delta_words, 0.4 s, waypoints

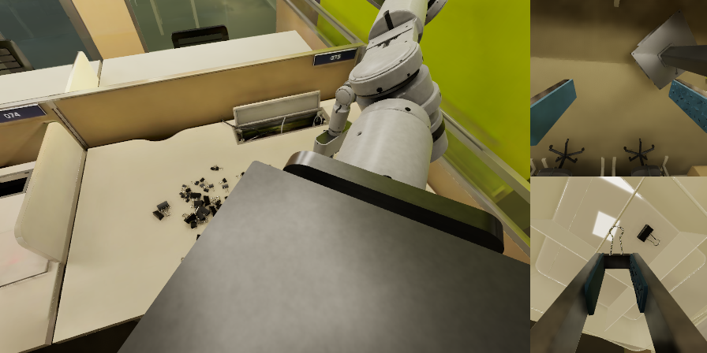R 221 762 625, -1 100 -2, 77 2 63, 24. L -557 461 -241, 5 100 3, 93 -6 36, 94. Base. Head -63 52. Camera 862, -1 80 61, 100 2 0

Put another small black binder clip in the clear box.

R right 29 up 3 away 3 tipaway 1 cw 6 tipright 1 close 11 L right 1 tipaway 0 B500500499 E501500
